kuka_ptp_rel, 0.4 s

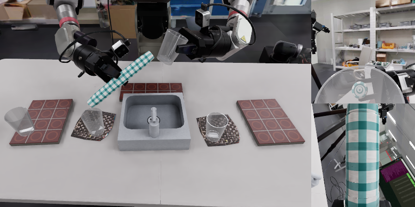R joints -1 -30 21 -98 28 -32 -108, 325 -85 230, 68 73 4, 34 -36 87, 32. L joints 6 28 -14 -105 -37 -56 36, 245 74 302, 43 -87 24, -90 -44 0, 66. Camera 811 32 600, -72 -1 -69, -2 100 0

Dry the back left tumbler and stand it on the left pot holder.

R: PTP_REL {A1 -0.51, A2 -3.73, A3 2.07, A4 -3.13, A5 -4.48, A6 1.41, A7 9.77}
R: GRIP(0.0)
L: PTP_REL {A1 -0.50, A2 -2.76, A3 1.23, A4 -3.05, A5 4.22, A6 -3.17, A7 0.07}
L: GRIP(24.6)
